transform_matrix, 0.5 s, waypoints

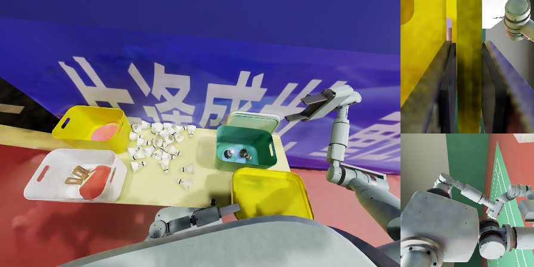R 440 -463 481, -12 99 1, -1 1 -100, 88. L 175 -206 211, 6 -100 0, 0 0 100, 12. Base. Head -11 58. Camera 170 -13 850, 51 -15 -85, -18 -98 6
right matrix: 0.993 -0.005 -0.118 0.440 0.118 0.006 0.993 -0.463 -0.005 -1.000 0.007 0.481; gripper: 0.088
left matrix: 0.998 -0.004 0.065 0.175 0.065 0.000 -0.998 -0.206 0.004 1.000 0.001 0.211; gripper: 0.012
base: 0.000 0.000 0.000
head: -0.193 1.012

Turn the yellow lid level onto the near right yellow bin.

right matrix: 0.993 -0.005 -0.118 0.440 0.118 0.006 0.993 -0.463 -0.004 -1.000 0.006 0.481
left matrix: 0.998 -0.001 0.066 0.175 0.066 -0.003 -0.998 -0.205 0.001 1.000 -0.003 0.207; gripper: 0.044
head: -0.192 1.011
